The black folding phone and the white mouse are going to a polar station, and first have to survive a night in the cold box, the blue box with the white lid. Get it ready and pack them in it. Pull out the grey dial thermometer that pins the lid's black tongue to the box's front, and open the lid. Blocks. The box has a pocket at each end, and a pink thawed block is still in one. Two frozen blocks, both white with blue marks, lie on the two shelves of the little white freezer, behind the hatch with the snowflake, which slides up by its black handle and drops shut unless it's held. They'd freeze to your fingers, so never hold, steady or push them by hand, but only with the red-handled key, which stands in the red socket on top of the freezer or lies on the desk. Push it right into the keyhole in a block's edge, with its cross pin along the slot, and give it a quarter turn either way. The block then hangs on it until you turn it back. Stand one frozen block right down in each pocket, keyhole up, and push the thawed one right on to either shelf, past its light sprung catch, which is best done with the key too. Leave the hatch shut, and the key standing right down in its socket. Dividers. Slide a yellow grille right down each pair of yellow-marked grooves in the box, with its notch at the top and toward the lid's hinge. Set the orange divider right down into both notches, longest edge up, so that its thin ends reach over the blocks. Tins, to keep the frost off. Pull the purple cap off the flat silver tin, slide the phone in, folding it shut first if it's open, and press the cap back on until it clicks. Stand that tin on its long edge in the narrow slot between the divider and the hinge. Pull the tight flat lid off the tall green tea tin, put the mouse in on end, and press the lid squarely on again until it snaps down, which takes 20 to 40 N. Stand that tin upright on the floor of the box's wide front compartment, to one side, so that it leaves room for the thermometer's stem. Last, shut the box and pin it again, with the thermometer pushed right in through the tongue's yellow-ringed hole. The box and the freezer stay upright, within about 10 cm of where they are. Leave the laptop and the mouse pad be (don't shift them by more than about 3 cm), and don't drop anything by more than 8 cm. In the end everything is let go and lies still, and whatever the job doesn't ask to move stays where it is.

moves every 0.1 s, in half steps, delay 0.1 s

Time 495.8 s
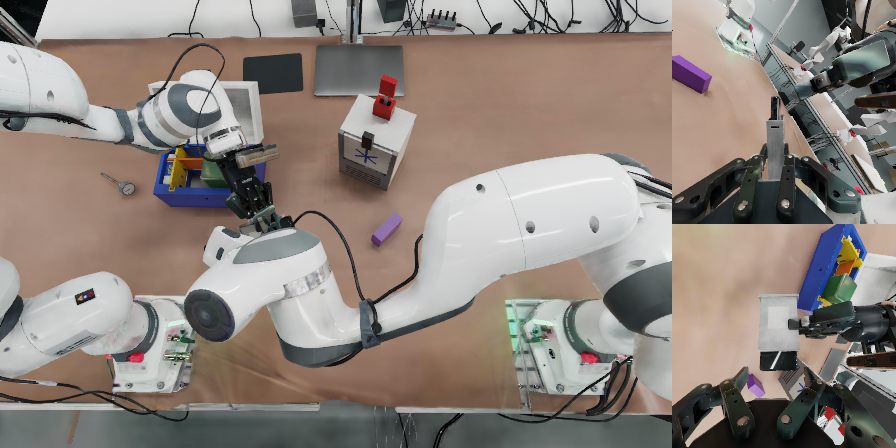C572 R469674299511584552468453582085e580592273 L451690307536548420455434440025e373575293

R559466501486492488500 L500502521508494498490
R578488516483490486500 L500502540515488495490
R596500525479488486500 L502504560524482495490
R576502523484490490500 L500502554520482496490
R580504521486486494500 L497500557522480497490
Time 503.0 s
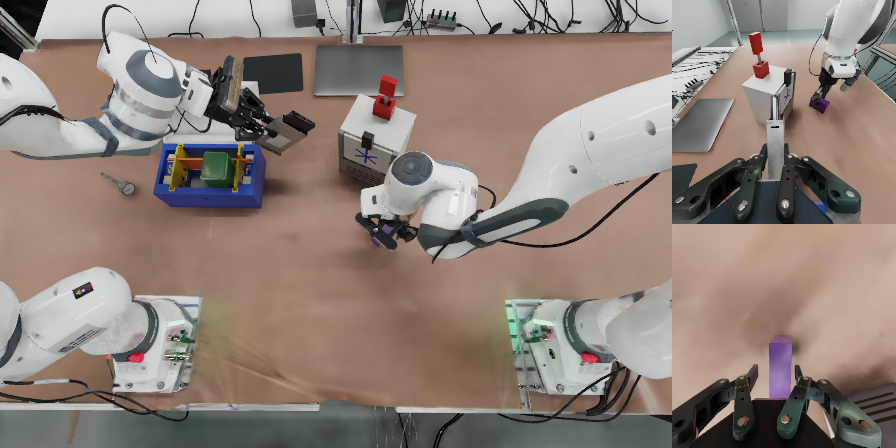C572 R531725318502600501428501569059e611578289 L457679368572570500500500400025e381567274

R487516498497504505500
R489514499
R493512498
R496506499
hold
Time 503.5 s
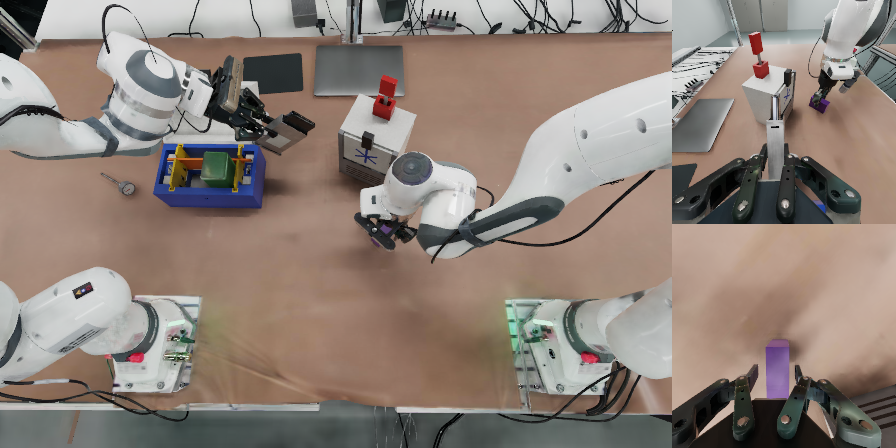C572 R530727317500600500429500570059e610579290 L457679368572570500500500400025e381567274

hold
R501496502
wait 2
R502498499
R502498499
R502498499
R503498501
R504498501
R504498501502500499460
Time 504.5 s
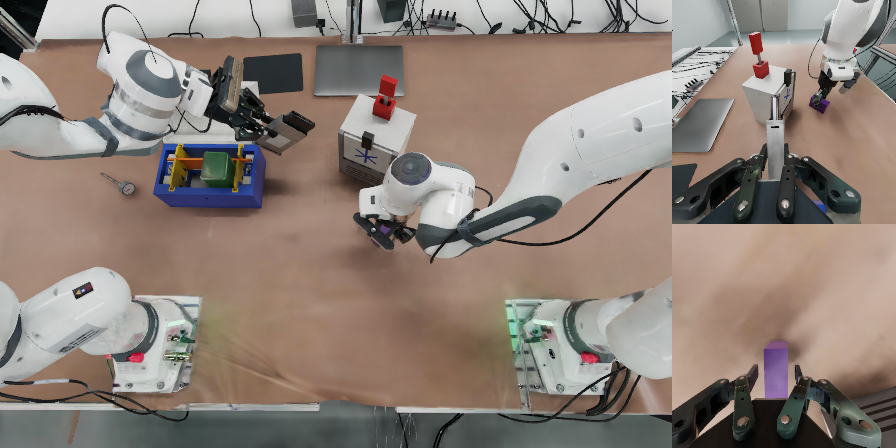C572 R529727317500600500429500570059e610580291 L457679368572570500500500400025e381567274

R503498501502500499460
R502496499502500499460
R502496499500500500460
R502496499500500500469
R503496501500500500470
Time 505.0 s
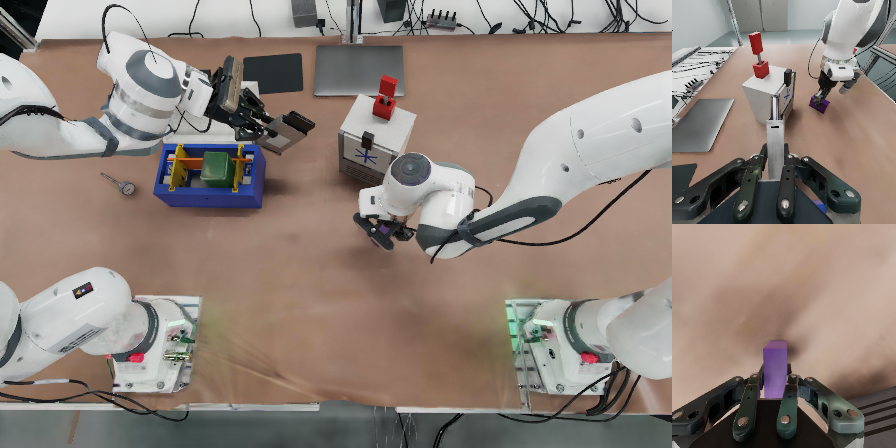C572 R529727317500600500429500570031e610580291 L457679368572570500500500400025e381567274

R503496501500500500470
R503496501
R503496501
R503496501
R503496501
R502496499
R504498499
R504498499
R504500499
R503500497
R503500497
R503500497
R503500497
hold
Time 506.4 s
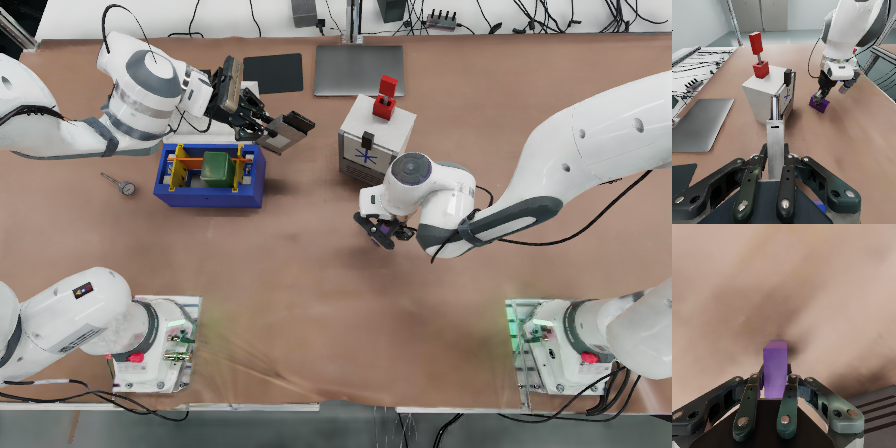C572 R529727318500600500429500571031e610579291 L457679368572570500500500400025e381567274

hold
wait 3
R497470499
R497440499
R500436500
R490424509501506504490
